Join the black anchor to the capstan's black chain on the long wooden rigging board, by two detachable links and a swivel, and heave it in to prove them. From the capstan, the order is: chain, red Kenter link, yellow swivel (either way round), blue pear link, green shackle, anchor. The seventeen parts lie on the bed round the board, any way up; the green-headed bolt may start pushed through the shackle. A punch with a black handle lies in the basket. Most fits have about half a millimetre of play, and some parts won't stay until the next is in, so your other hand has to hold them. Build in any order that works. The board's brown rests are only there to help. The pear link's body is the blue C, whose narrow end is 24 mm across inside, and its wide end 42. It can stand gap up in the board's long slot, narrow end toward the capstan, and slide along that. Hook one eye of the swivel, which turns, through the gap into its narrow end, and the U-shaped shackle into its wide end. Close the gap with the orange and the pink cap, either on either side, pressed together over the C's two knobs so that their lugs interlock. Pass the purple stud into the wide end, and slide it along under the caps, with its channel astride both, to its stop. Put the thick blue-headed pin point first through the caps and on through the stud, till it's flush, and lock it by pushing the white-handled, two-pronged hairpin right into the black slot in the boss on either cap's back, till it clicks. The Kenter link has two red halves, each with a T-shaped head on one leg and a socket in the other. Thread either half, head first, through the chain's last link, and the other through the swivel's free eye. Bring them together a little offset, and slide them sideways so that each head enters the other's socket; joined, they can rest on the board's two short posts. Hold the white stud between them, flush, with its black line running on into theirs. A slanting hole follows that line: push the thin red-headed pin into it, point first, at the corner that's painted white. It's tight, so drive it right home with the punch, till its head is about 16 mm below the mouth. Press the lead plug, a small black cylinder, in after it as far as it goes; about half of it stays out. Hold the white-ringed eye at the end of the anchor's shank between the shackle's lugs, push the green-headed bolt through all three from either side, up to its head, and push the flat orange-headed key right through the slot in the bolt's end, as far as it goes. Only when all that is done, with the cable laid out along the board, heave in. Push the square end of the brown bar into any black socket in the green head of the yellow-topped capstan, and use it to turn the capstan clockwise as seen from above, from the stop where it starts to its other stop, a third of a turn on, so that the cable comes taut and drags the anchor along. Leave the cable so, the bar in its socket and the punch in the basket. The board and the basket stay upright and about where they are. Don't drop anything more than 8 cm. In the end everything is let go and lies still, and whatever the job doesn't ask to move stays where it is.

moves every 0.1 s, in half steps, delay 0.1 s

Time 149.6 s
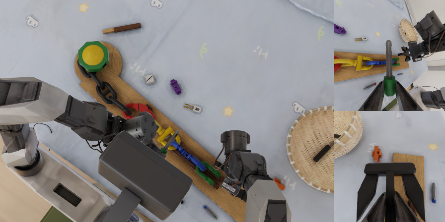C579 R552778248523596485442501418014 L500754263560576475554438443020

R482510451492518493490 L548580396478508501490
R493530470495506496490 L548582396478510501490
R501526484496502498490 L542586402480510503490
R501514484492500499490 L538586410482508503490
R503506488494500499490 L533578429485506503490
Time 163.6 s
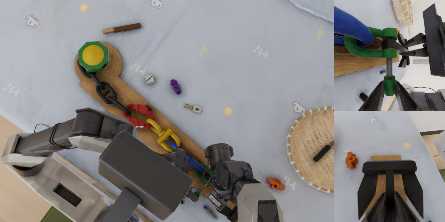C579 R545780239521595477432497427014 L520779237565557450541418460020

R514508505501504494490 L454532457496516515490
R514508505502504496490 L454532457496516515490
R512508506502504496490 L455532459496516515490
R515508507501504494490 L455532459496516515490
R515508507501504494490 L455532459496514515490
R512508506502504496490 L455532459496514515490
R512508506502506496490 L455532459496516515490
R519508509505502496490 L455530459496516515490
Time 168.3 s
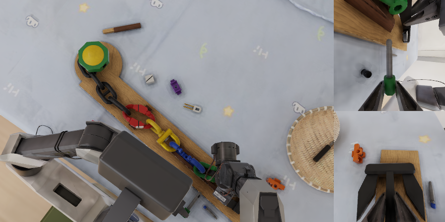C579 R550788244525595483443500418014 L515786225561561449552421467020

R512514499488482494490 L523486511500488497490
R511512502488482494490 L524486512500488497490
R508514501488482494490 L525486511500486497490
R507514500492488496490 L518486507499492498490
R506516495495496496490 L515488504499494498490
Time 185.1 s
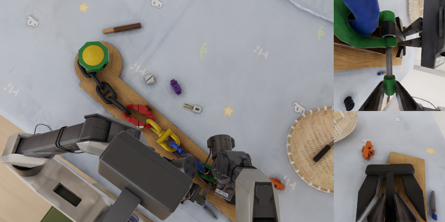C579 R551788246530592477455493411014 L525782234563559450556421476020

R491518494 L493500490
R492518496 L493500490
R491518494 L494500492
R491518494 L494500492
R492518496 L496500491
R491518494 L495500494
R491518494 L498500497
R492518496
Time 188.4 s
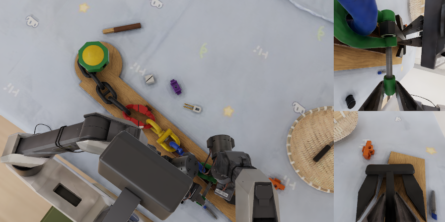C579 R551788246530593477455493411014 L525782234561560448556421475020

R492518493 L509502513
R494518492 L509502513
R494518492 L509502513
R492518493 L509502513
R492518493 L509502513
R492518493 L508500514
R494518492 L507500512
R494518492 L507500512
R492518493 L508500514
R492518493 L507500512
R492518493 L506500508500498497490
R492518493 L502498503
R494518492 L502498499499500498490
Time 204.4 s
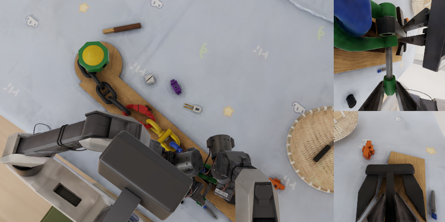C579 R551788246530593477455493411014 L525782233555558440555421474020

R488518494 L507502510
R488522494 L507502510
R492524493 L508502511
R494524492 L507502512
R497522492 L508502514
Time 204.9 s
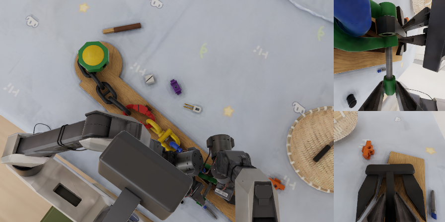C579 R551788246530593477455493411014 L525782233554558439555421474020

R499520491 L508502514
R499518491 L509502516
R497516492 L509504516
R495518494 L510504517
R492518493 L510504517
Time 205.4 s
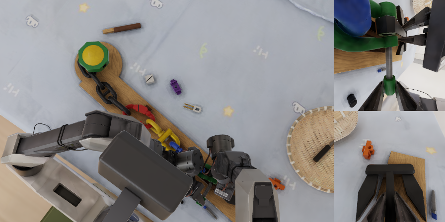C579 R551788246530593477455493411014 L525782233554558439555421474020

R494518495 L510504517
R495518494 L510504517
R494518492 L510504517
R494518492 L510504517
R494518492 L509504516
R494518492 L509504516
R494518492 L509504516
R495518494 L509504516
R495518494 L508502511500498497490
R495518494 L508500507
R494518492 L506498505500498497490
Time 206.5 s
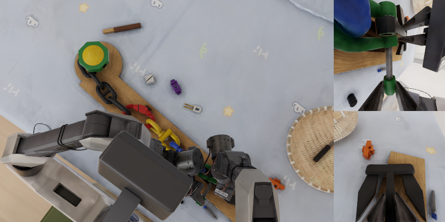C579 R551788246530593477455493411014 L525782233553557438555421474020

R494518492 L506498501499500498490
R495518494 L506498501
R494518495 L506498501
R494518492 L506498501
R494518492 L504498502
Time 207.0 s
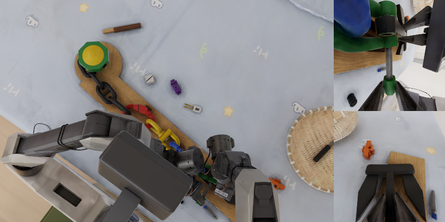C579 R551788246530593477455493411014 L525782233553557437555421474020

R495518494 L504498502
R495518494 L504496502
R494518492 L504498502
R494518492 L504498502
R495518494 L504496502
R495518494 L504496502
R494518492 L503498500
R494518492 L500498497
R495518494 L498498497500502500490
R494518495 L494498492
R494518492 L493498490498504501490
R494518492 L493498490
R494518492 L493500490
R494518492 L494500492
R495518494 L494498492
R495518494 L494498492
R494518495 L494500492
R494518492 L494500492
R494518492 L494500492
R494518492 L495500494
R495518494 L496500498
R495518494
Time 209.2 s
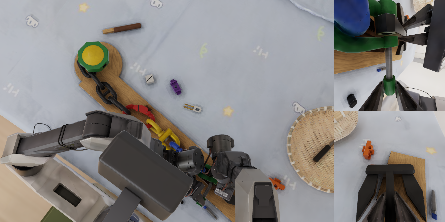C579 R551788246530593477455493411014 L525782233553557437555421474020

R495518494
R495518494 L498500497
R494518492
R494518492
R494518495
R495518494
R494518492
R494518492
R495518494
R495518494
R492518493 L500500500
R491516494 L501500502
R491520494
R488522494 L500500503
R492524493 L501500504
R494526492 L501500504
R496522491 L502500506
R500520490 L504502505
R499518491 L504500505
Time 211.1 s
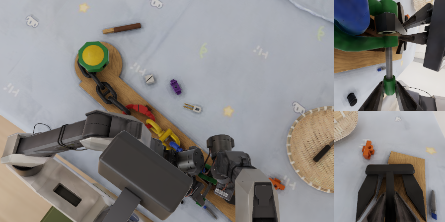C579 R551788246530593478455493411014 L525782233552557437555421474020

R499514491 L504500505
R497512492 L505500504
R494512495 L505500504
R491514494 L506498505
R489516495 L506498505
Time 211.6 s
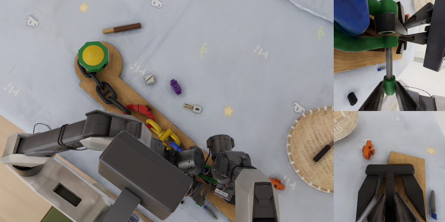C579 R551788246530593477455493411014 L524782233551557436555421474020

R489518495 L505500506
R491522494 L506500508
R492524493 L506500508
R494524492 L507500510
R497522492 L509500509
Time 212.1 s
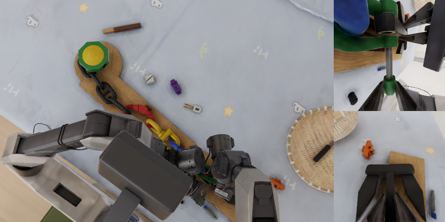C579 R551788246530593477455492411014 L524782233551557436555421474020

R500520490 L510500510
R499518491 L510500510
R497516492 L510500510
R495518494 L508500511
R494518495 L509500513
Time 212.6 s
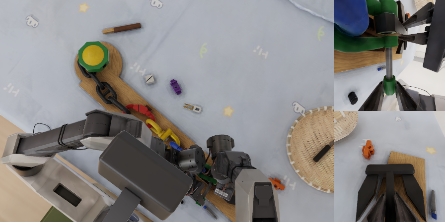C579 R551788246530593478455493411014 L524782233550557435556421474020

R494518492 L511500512
R494518492 L511500512
R494518492 L511502512
R494518492 L511502512
R494518492 L511502512
R494518492 L509502513
R494518492 L509502513
R495518494 L508502511
R495518494 L506500508
R494518492 L504500505500498497490
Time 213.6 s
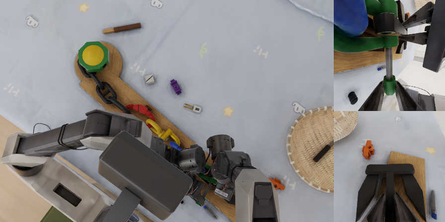C579 R551788246530593478455493411014 L524781233550557435555421474020

R494518492 L501500502499500498490
R494518492 L500500500
R494518492 L500500500
R494518492
R494518492
R494518492
R494518492
R494518492
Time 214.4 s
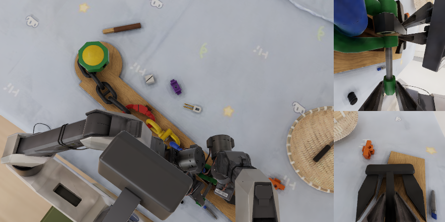C579 R551788246530593478455493411014 L524781233551556435555421474020

R494518492
R494518492
R494518492 L499498498498502501490
R494518492 L499498496
R494518492 L498498497
R494518492 L498498497
R494518492
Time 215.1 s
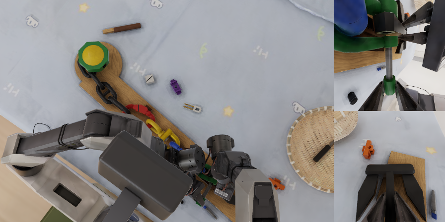C579 R551788246530593478455493411014 L524781233550556435555421474020

R494518492
R494518492
R494518492
R494518492
R494518492
R494518492 L500500500
R492516493 L501500502
R492516493
R492518493
R492518493
R492518493
R492518493
R492516493
R492516493
R492518493
R492518493 L496500495
R492516493 L493500490
R492516493 L491498487
R492518493 L491500491
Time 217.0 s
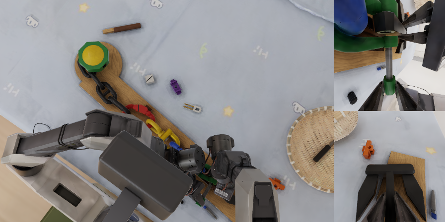C579 R551788246530593477455493411014 L524781233551556435555420474020

R492518493 L490500490
R492516493 L489500488
R492518493 L490500490
R492518493 L489498488
R492516493 L490498490
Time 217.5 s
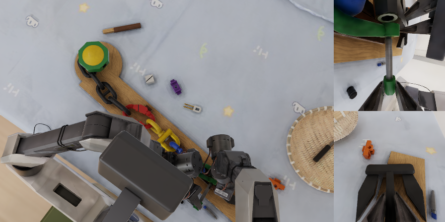C579 R551788246530593477455493411014 L522781230550556434555420474020

R492518493 L490498490
R492518493 L494500495
R492516493
R492516493
R492518493
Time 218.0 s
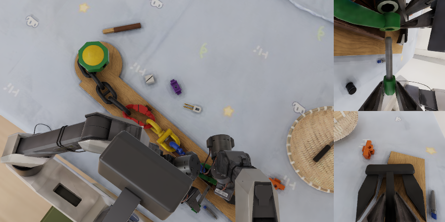C579 R551788246530593477455493411014 L521781228550556434555420474020

R492518493
R492516493
R492516493
R492518493
R492518493
R493510490496502501490
R492502486494504499490
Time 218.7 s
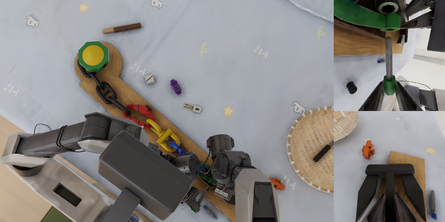C579 R551788246530593477454493411014 L521781229550556434555421474020

R494496485492502499490
R497490482492502499490
R504488482494504495490
R505484484494502495490
R504482485495502496490
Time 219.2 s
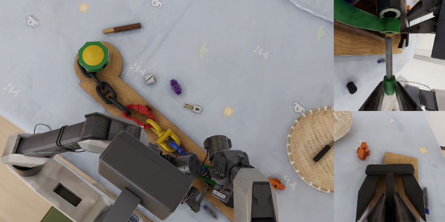C579 R549786243529592473451490413014 L521781229550556434555421474020

R507482485495504496490
R506488488495502496490
R505496494
R504500495
R505500494
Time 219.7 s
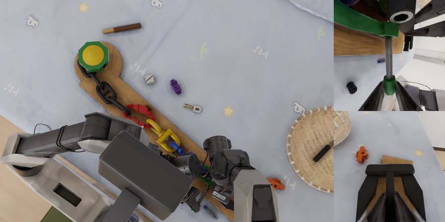C579 R549783242529591471449489415014 L521781229550556434555421474020

R505500494
R505500494
R505500496
R505502496
R503502498
hold
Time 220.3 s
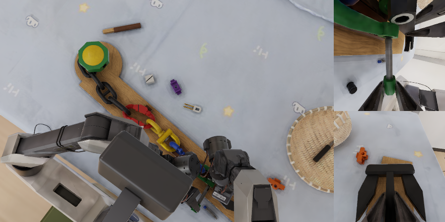C579 R549783242530591470449489414014 L521781229550556434555421474020

R503490500502500499490 L500500500499500496490
R504482502 L500502500497500492490
R502480503 L498506501495500494490
R502480506 L498506501496500495490
R502484506504500499490 L497508500498500497490
R501496504 L497508500496500495490
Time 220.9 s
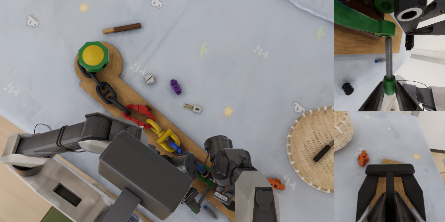C579 R550780242531590470449489414014 L521780228554551433550417476020

R502506503 L497506500494498492490
R501512502 L496508501494498492490
R500508497 L494510499
R502504496 L496508501
L498506501
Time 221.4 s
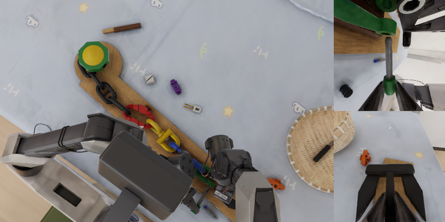C579 R550781243531591472449491414014 L520781228557546432546414479020

hold
hold
hold
hold
hold
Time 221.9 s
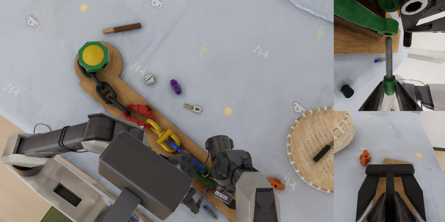C579 R550781243531591472449491414014 L520781228557546432546414480020

hold
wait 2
R495498496503504498490
R491496491505508496490
R492494493503504498490
R491492494506504498490
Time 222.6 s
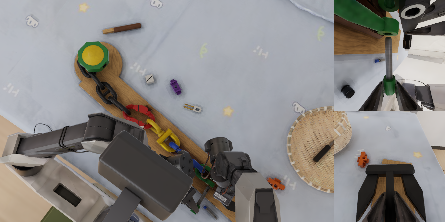C579 R550781241532591472446493416014 L520781228557546432546414480020

R491490494509508496490
R493490498508506497490
R495492504
R498494507
R496496505
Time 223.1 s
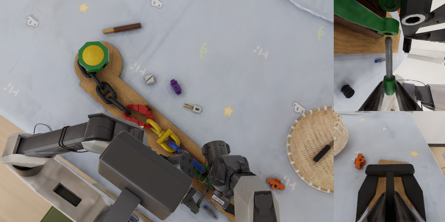C579 R549781239532591473443496418014 L520781228557546432546414480020

R496496505
R498494504
R498496504
R500498503
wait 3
R502502503 L497500500505502496490
R504506505 L494500499509504491490
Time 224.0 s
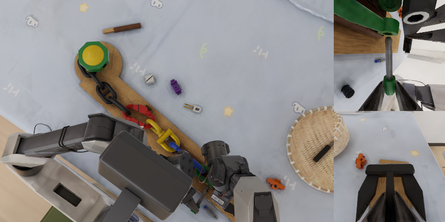C579 R549780240532591474443497418014 L520782228556546432545413479020

R502514503 L494502499510506493490
R503522500 L493504500510504493490
R503524498 L496500501506502495490
R504522495
R502518496 L503496500
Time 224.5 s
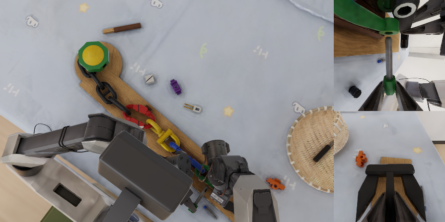C579 R549783241532592476443499418014 L519783228557548433541413472020

R502516493 L501496502
R501516492 L501496502
R501518492 L503496500
R501518494
R502512493
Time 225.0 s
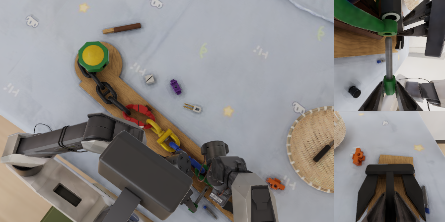C579 R548787241532592476443499418014 L519783228557548433541413472020

R502506493
R504504495
R502504496
R502504496
R502504496
R503502498
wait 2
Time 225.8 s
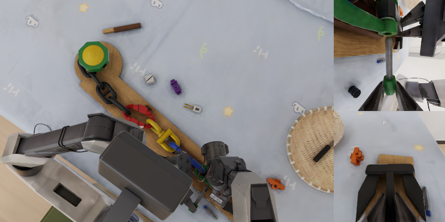C579 R549787240532591475443498418014 L519783228557548433541413472020

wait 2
R500500497 L502502499
L503504498
L503504498
L500504500
L499506498
L499506498
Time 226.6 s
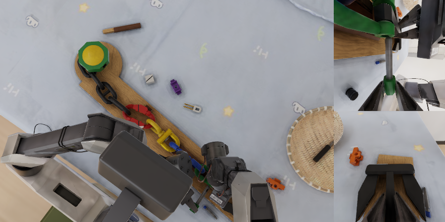C579 R549788240532591474443497418014 L520782228557548433540413472020

L497506500
hold
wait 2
R498498497502502499490 L494504499
R495498496503506498490 L489506498500500503490
R496496498504506499490 L490506497
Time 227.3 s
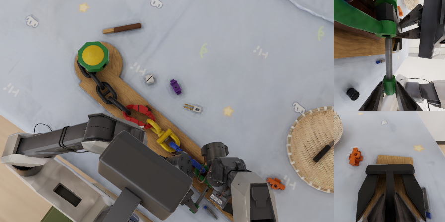C579 R549788239533591474441498419014 L519783228557548433541413472020

R497496502 L494502499
R497496502
R497498502
R497498502
R497498502
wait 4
L504500505
L506498508
L509496513499500498490
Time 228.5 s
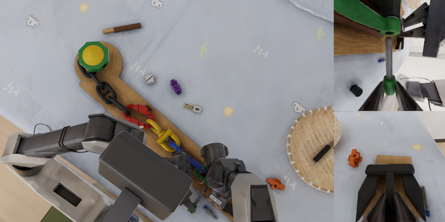C579 R549787239532591475440499420014 L518784228556549433542414472020

L510494510
L512496513
L512496513
L511496512
L511496512
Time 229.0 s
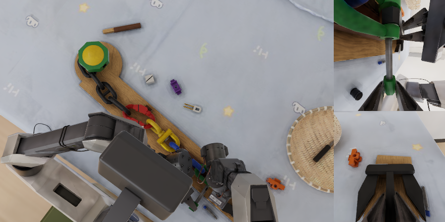C579 R549787239532591475440499420014 L520783230556548433541413472020

L512496513
L509498513
L512498516
L514498519
L512498516
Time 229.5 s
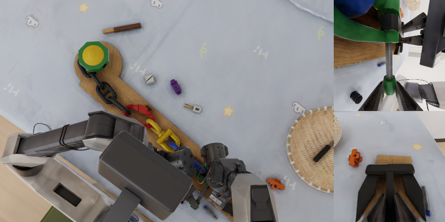C579 R549787240533591475440500420014 L521783232556548432541413472020

L506498508
L505498506
L505498506
L505498506
L505498506
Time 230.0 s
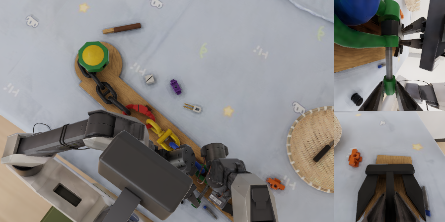C579 R549787240533591476440500420014 L521783232555548432541413472020

L505498506
L505498506
L504498505
L504498505
L504498505
L502500503
L502500503
L502500503
L504500502
hold
L500500500
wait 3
L498502497498502501490
L494504495
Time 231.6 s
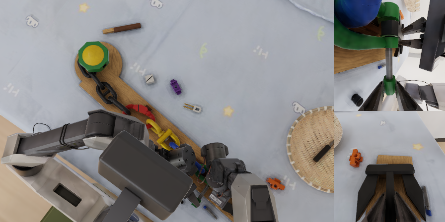C579 R549787240533591476440500420014 L521783232556547432541413472020

L491506491500504503490
L490506490
L490506490
L490506490
L491506491
L491506491
L491506491
L491506491
L491506491
L492504493
L494504495
L495502496
L496502495
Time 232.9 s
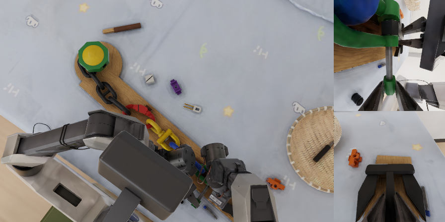C579 R549787239533591475440500420014 L521783232555548431540413472020

L498500497
L498500497
hold
R500500503
R498500504 L500500500
R495500506 L501500502
R496500505
R496502505
R498502504
R498500504
R498500504
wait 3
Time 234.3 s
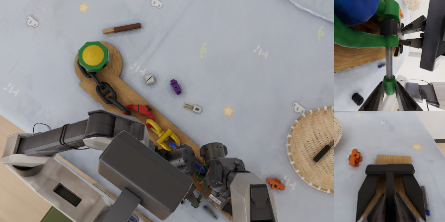C579 R548787240533591475441499420014 L521783232555548431540413472020

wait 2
L496500495
L493500490
L492498489498500501490
L488498487
L487500485
L489500488
L489498488
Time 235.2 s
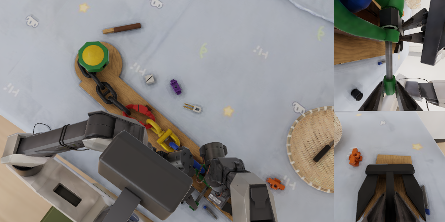C579 R548787240533591475441499420014 L519783229554548431541413473020

L491498487
L496494488
L501492494
L503494498
L504494499
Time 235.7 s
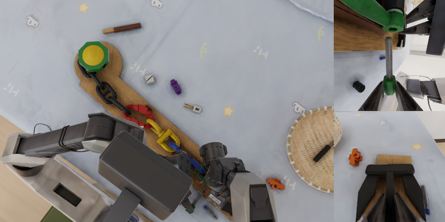C579 R548787240533591475440499420014 L517784228553549431542414472020

L504492499
L504492499
L503494500
hold
hold
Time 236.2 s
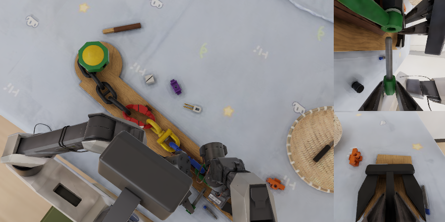C579 R548787240533591475440500420014 L517783227554548431542413472020

R512496489
R525490477
R532490466
R532494469
R527496473
R524498475
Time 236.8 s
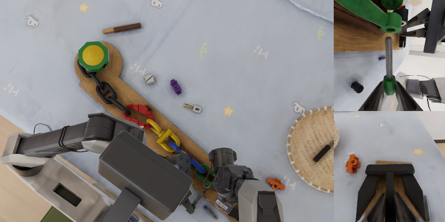C579 R554787235532591476440500420014 L517783227554548431542413472020

R519498479
R512498486
R505500489495504494490
R503506490489508488490
R503510490485506486490
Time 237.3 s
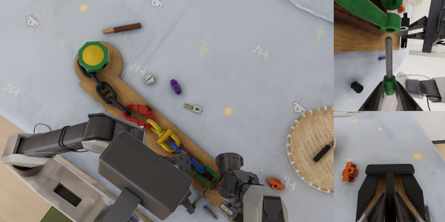C579 R557786232535589472437500422014 L517783227554548431542413472020

R501514492485506486490
R502514489485506486490
R502514489485506486490
R500510493491502491490
R499504496495498496490
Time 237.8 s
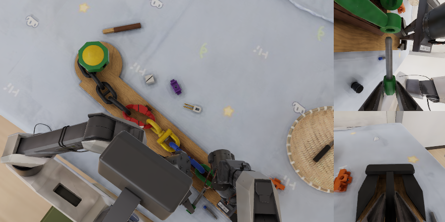C579 R557790230542582461432499427014 L517783227554548431542413472020

R502500499
hold
hold
hold
hold
